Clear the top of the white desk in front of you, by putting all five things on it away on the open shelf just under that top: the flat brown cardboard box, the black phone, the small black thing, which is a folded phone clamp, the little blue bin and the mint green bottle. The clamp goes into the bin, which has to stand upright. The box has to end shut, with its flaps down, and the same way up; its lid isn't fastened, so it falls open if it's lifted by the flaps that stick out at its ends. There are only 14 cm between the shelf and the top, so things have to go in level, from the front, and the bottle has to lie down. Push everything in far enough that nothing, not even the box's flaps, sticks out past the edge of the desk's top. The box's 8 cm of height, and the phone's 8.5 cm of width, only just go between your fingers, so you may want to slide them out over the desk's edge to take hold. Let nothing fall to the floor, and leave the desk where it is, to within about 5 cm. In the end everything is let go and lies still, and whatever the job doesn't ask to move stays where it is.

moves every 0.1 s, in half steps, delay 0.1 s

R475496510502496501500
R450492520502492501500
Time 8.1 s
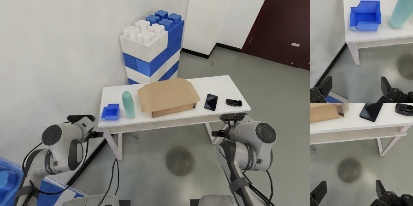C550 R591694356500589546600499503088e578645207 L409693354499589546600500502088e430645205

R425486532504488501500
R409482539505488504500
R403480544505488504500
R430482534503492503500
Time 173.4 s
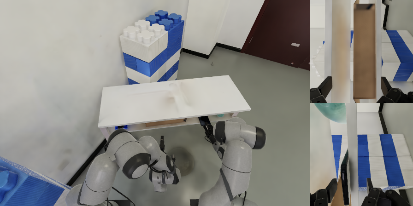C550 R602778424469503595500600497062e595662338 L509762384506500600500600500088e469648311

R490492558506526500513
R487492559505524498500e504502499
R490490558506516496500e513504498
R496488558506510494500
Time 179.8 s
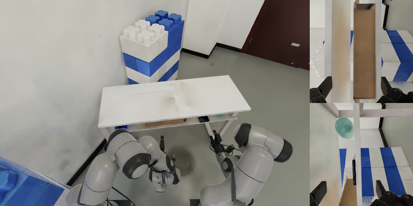C550 R612776404484500599498600500088e615657327 L509762384506500600500600500088e469648311

R504492499
R504492499
R504492499
R504494499
hold
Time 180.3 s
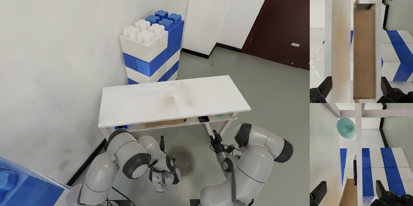C550 R612775404484500599499600500088e615657327 L509762384506500600500600500088e469648311

hold
hold
R497504501
R499504502
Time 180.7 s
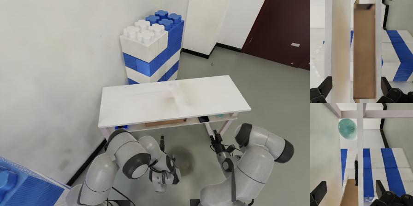C550 R612775403484499599500600501088e616656326 L509762384506500600500600500088e469648311

R499504502
hold
hold
hold
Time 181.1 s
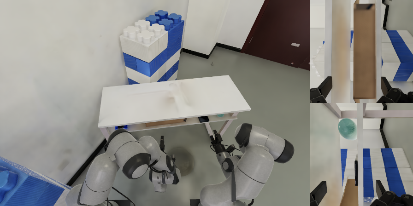C550 R612775403484499599500600501088e616656326 L509762384506500600500600500088e469648311

hold
hold
hold
hold
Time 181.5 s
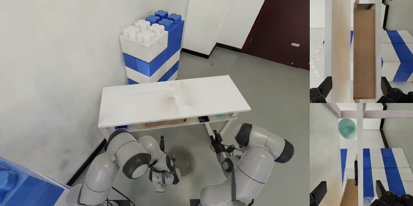C550 R612775403484500599500600500088e616656326 L509762384506500600500600500088e469648311

hold
hold
hold
hold
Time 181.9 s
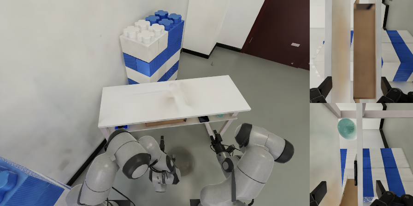C550 R612775403484500599500600500088e616656326 L509762384506500600500600500088e469648311

done
